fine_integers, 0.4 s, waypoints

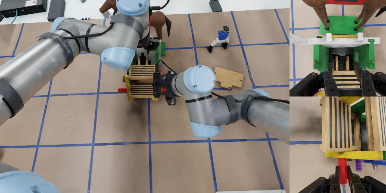R 515 -77 81, 35 23 -91, 94 -4 35, 18. L 641 15 185, 26 -1 -96, -4 -100 0, 45. Camera 175 -20 791, 40 4 -91, -2 -100 -5
51549,-7743,8111,21148,21140,6374,1770,64144,1467,18533,31048,-592,4144,4491

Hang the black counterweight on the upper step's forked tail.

51852,-7693,8851,21151,21142,6381,0,63440,1520,21616,31040,-589,4191,4505
